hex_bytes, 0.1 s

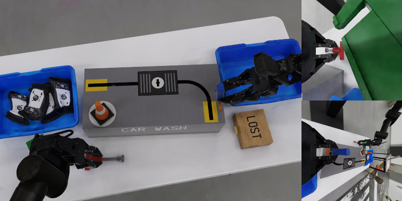R 215 893 366, -73 68 -4, -10 -4 99, 24. L -184 1100 212, 42 91 1, -4 1 100, 21. Camera 1118, 0 93 36, 100 0 0

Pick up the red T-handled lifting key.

80F7F38117FA833817FFF800800800800800800FFB
